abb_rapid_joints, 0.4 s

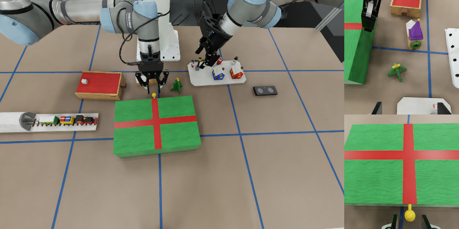R joints 19 -49 102 -93 78 73, 418 -25 127, 42 3 -91, 6 -100 0, 43. L joints -25 -96 -124 -119 -111 5, 288 187 172, 3 -42 -91, -100 -8 0, 88. Camera 804 7 707, -41 7 -91, 6 100 5
T_ROB_R: MoveAbsJ [18.9,-49.0,102.1,-93.3,78.3,73.1], vmax, fine, tool0;
T_ROB_R: g_MoveTo 43.4;
T_ROB_L: MoveAbsJ [-25.4,-96.2,-123.8,-118.9,-111.2,4.7], vmax, fine, tool0;
T_ROB_L: g_MoveTo 87.5;

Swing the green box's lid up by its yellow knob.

T_ROB_R: MoveAbsJ [19.3,-49.1,100.6,-91.7,78.6,72.8], vmax, fine, tool0;
T_ROB_R: g_MoveTo 43.6;
T_ROB_L: g_MoveTo 87.6;
